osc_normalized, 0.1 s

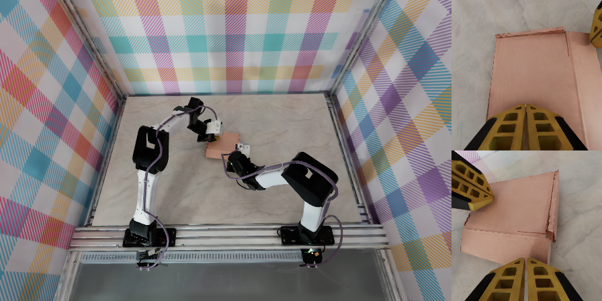R 330 -28 43, 75 28 -60, 9 -94 -33, 0. L 435 46 54, 0 -65 -76, -98 14 -12, 0. Camera -162 0 963, 50 0 -86, -1 -100 -1

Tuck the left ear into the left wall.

[0.008, -0.003, -0.012, 0.000, 0.000, 0.000, 1.00, 0.000, 0.000, 0.000, 0.000, 0.000, 0.000, 1.00]
